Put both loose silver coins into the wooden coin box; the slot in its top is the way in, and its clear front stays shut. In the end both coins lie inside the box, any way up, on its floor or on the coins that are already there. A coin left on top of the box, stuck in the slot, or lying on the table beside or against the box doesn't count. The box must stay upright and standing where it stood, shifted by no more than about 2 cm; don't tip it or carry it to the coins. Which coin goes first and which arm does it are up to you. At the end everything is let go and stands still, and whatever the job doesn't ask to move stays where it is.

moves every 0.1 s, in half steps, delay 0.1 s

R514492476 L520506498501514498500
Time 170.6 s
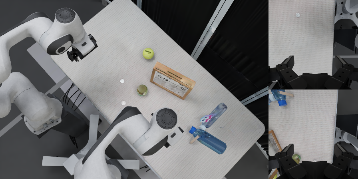C574 R523782287500600502428502430085e437699203 L436783375501600498427500431085e350699295

R529484450 L538514494503528499500
R533482443 L543516493503530499500
R539474425 L554528490502536501500
R538470416 L562536492500540500500
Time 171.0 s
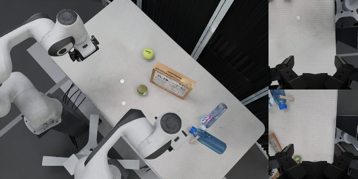C574 R526781283500600503427502432085e437699203 L440783374503600500421502439085e350698296

R530474425 L555536497499536502500
R531472423 L559542498498538503500
R533472420 L564546498498540503500
R528476428 L557540498498536503500
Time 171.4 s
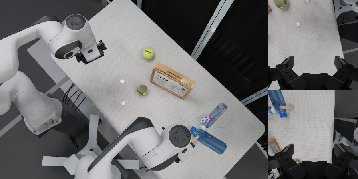C574 R532777273500600503427502432085e435700202 L447788372503600500411503455085e353696301

R531474423 L562546497498538503500
R534474418 L565550496498542503500
R530478429 L558546497498536503500
R518484450 L562556497500540504500
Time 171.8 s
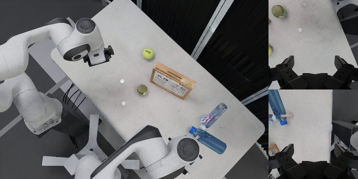C574 R538774263500600503427502432085e434701201 L455793371502600500404502473085e359693308

R506490471 L568564496499544506500
R497496485496494500500 L557554498500536504500
R495498488496494500500 L559562498499538506500
R494498490 L561568499500542504500
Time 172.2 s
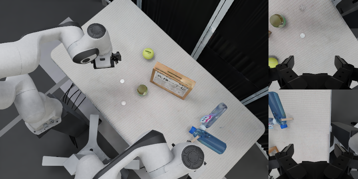C574 R540772259500600503427502432085e434701201 L462799370501600499401501489085e366691313

R496498495 L551558500500534504500
R497498498 L554566499500538504500
L557574498500542504500
L548562501501536503500
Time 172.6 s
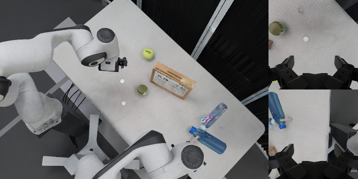C574 R540772258500600502428501430085e433701201 L470808369500600499400500509085e376690319

L548572501501538503500
L548578501501542503500
L538566502501536503500
L537568501501536503500
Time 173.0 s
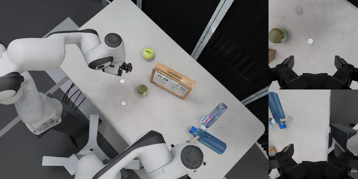C574 R539772258500600502428502430085e433701201 L476817368500600499404500528085e386691324

L532566500501534503500
L531562502500534500500
L524550502502526501500
L520546502502524501500
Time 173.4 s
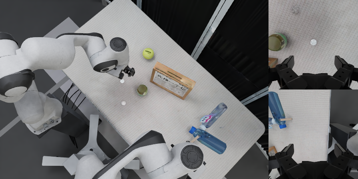C574 R539772258500600502429502430085e433701201 L479825367499600499410500543085e394693327

L515540502502522501500
L512536503501520498500
L512534503501518498500
L511532502501518498500
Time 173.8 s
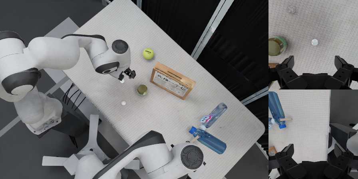C574 R539772258500600502428501430085e433701201 L481830367500600499414500551085e398694329

L509532501500516500500
L507532500500516500500
L507528500500514500500
L506524501500510500500
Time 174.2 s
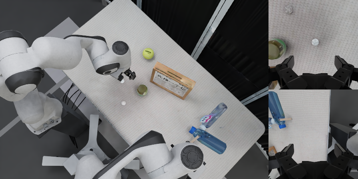C574 R539772258500600502428501430085e433701201 L481832367500600499418500557085e400695330

L506518501
L506514501
L506512501
L506512501
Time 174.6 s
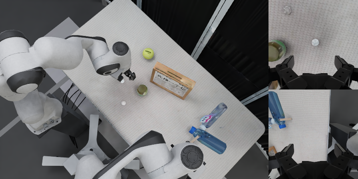C574 R539772258500600502428501430085e433701201 L481833367500600499419500559085e401695331

L505512503
L503510502
L502506504
hold
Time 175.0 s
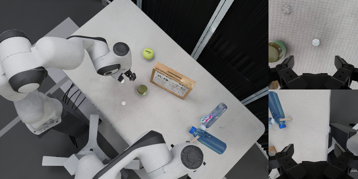C574 R539772258500600502428501430085e433701201 L482835367500600499420500560085e402695331

hold
L499496502
L497496501
L497498501
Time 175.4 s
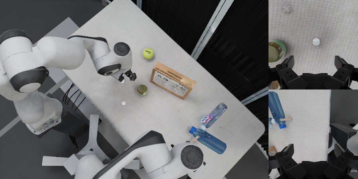C574 R539772258500600502428502430085e433701201 L483835368500600499420500560085e403696332

L496498500
L496498500
L497498498
L497498498
L497498498
L497498498
L496498500
L496498500
L496498500
L497498498
L497498498
L497498498
L487516490500500500463
L477534480500500500463
L471552474500500500460
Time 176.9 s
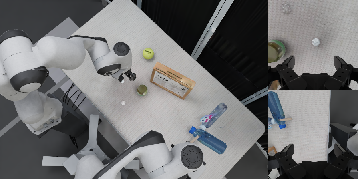C574 R539772258500600502428502430085e433701201 L482836367500600499420500560075e403696332

L471562474501498498467
L482554480500498500483
L490554485502498501493
L499548490
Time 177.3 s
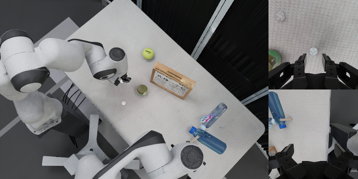C574 R539772258500600502428502430085e433701201 L477842364500600499421500561034e404696332

L504546493
L504542493
L506534494500494500500
L507532495500494500500
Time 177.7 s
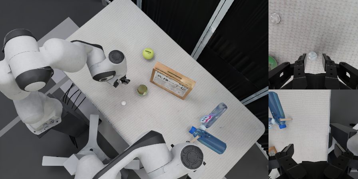C574 R539772258500600502428502430085e433701201 L476846363499600499422500562034e407697333

L507530495501494498500
L509532496501494498500
L507534495500494500500
L507532495500494500500
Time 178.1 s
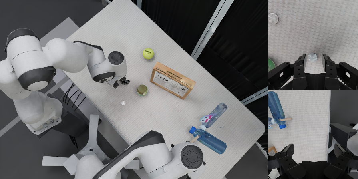C574 R539772258500600502428502430085e433701201 L475849363500600500422500562034e408698334

L507526495500494500500
L509522496500494500500
L511518497500494500500
L510516499501494498500
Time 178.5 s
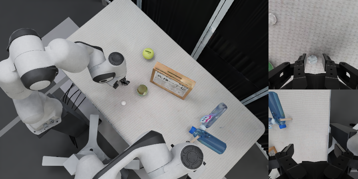C574 R539772258500600502428502430085e433701201 L475851362499600499422500562034e410699335

L510514499501492498500
L510514499500494500500
L508512498
L507506500
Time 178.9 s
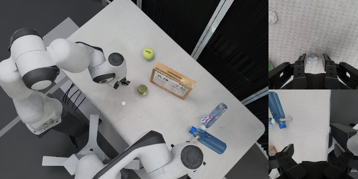C574 R539772258500600502428502430085e433701201 L475852362500600499420500560034e411700335

L509502501
L508498502
L505496503
L501498503
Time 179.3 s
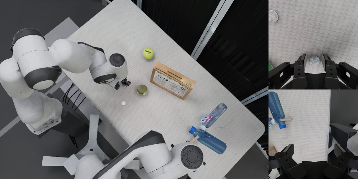C574 R539772258500600502428502430085e433701201 L477853362500600499420500560034e412700335

L496498502
L495500501
L495500501
L495500501
L495500501
L496500500
L496500500
L497500498
L497500498
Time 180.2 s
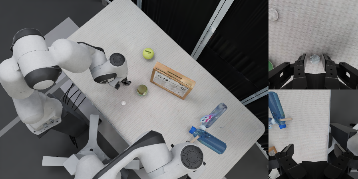C574 R539772258500600502428502430085e433701201 L477853362500600500420500560034e412700335

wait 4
L500500500
L501502503
L501504503
L501506503
L502506501
L503508502
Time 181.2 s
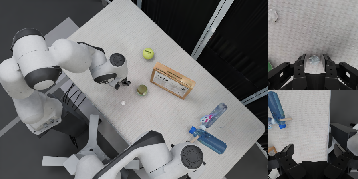C574 R539772258500600502428502430085e433701201 L476853362499600499420500560034e412701336

L503508502
L505508503
L505506503
L507506504
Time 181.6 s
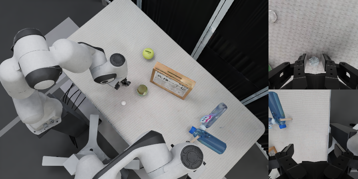C574 R539772258500600502428502430085e433701201 L476854362499600499420500560034e413701336

L507506504
L509508505
L509508505
L509508505
L509506505
L509506505
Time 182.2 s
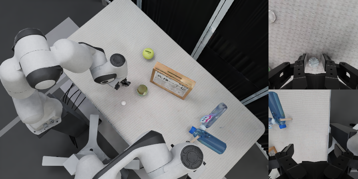C574 R539772258500600502428502430085e433701201 L476854362499600499420500560034e413701336

L509506505
L509506505
L509506505
L509506505
L509506505
L509506505
L509498505
L509492505
L507490504
L507488504
L507490504
L507492504
L507492504
L507492504
L507492504
L507492504
L507492504
L507492504
L507492504
L507492504
L507492504
L505492503
L502494504
L499496502
L497496501
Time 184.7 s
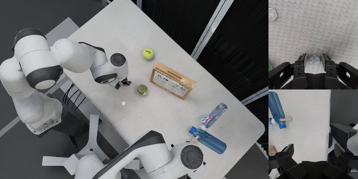C574 R539772258500600502428502430085e433701201 L477854362499600499420500560034e413701336

L497496501
L497496501
L497496501
L496496500
L496498500
L496498500
L494500499
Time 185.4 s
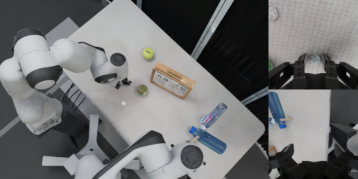C574 R539772258500600502428502430085e433701201 L477853363500600499420500560034e413701336

L494500499
L494500499
L496500500
hold
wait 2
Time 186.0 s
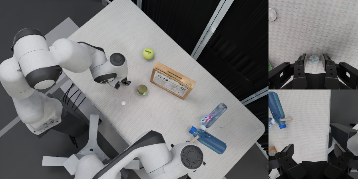C574 R539772258500600502428502430085e433701201 L477853363500600499420500560034e413701336

hold
L501504498
L503506499
L503508499
L503508499
L503510499
L503510499
L504512500
L504514500
L504514500
L504516500
L504514500
L504514500
L506514501
L506514501
L506514501
L504514500
L504512500
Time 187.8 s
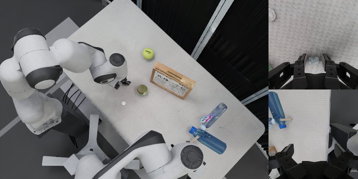C574 R539772258500600502428502430085e433701201 L476854363500600500420500560034e413701336

L506506501
L506506501
L506504501500500500494
L506500501500500500494
L506500501500500500467
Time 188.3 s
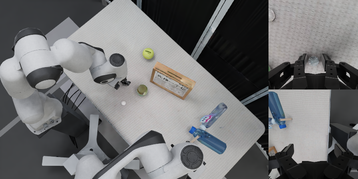C574 R539772258500600502428502430085e433701201 L476854363500600500420500560031e413701336

L511502497500500500472
L511502497500500500474
L510504494500500500478
L510502494500500500478
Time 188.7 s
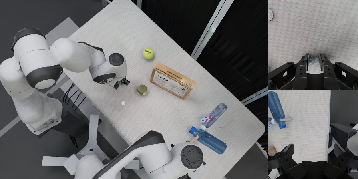C574 R539772258500600502428502430085e433701201 L476854363500600500420500560023e413701336

L510502494500500500478
L510502494
L510502494
L510502494
L509502496
L506502497
L505502499
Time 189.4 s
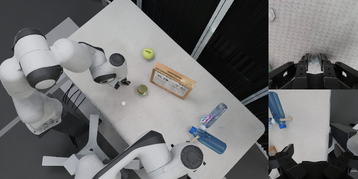C574 R539772258500600502428502430085e433701201 L476854363500600500420500560023e413701336

L504502500
L504502500
L504502500
L504502500
L504502500
L504502500
L504484500e490494494
L503448499e460476481
L500430500e443468474
L493434500e443468474
L486442501
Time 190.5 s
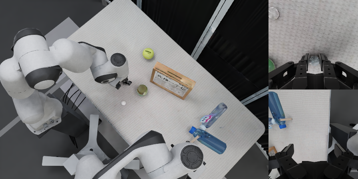C574 R539772258500600502428502430085e433701201 L478853363501600500421500561023e413701336

L479456500
L476470498
L474476497
L474478497
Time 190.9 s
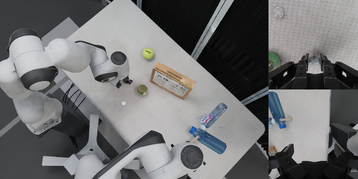C574 R539772258500600502428502430085e433701201 L479848363501600500421501561023e409699334

L478478499
L481480501
L487484502
L492492502
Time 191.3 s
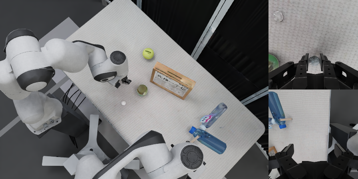C574 R539772258500600502428502430085e433701201 L477846363499600500420500560023e407698333

hold
L502504501
L504506500
L504506500
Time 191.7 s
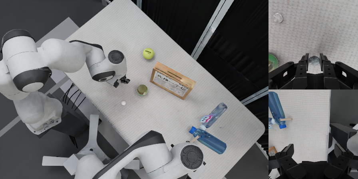C574 R539772258500600502428502430085e433701201 L476845363500600500420500560023e405697332

L504506500
L504506500
L504506500
L504506500
L504506500
L504506500
L506506501
L506504501
L508502502
L508500502
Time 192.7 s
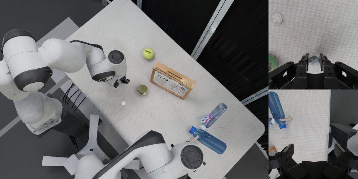C574 R539772258500600502428502430085e433701201 L475845363499600500420500559023e406697333

L508500502
L506500501
hold
hold
